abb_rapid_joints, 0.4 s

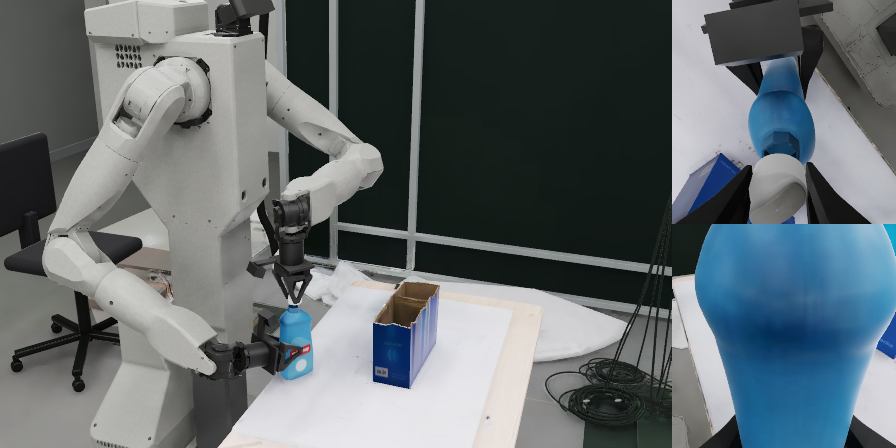R joints 31 -19 -6 95 -11 20 60, 333 -208 74, 49 85 -18, 87 -50 1, 42. L joints 56 7 -91 -99 -36 53 91, 334 -206 210, 0 0 -100, -77 63 0, 31. Camera 986 -1642 965, -33 88 -34, 94 35 0
T_ROB_R: MoveAbsJ [31.0,-18.8,-6.2,95.0,-11.0,19.8,60.0], vmax, fine, tool0;
T_ROB_R: g_MoveTo 41.7;
T_ROB_L: MoveAbsJ [56.3,6.9,-91.3,-99.5,-35.8,53.0,91.4], vmax, fine, tool0;
T_ROB_L: g_MoveTo 31.1;

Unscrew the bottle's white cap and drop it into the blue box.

T_ROB_R: MoveAbsJ [30.8,-19.0,-6.3,95.1,-11.2,19.6,60.2], vmax, fine, tool0;
T_ROB_R: g_MoveTo 34.9;
T_ROB_L: MoveAbsJ [58.6,9.1,-89.7,-101.8,-34.3,51.9,93.1], vmax, fine, tool0;
T_ROB_L: g_MoveTo 21.0;
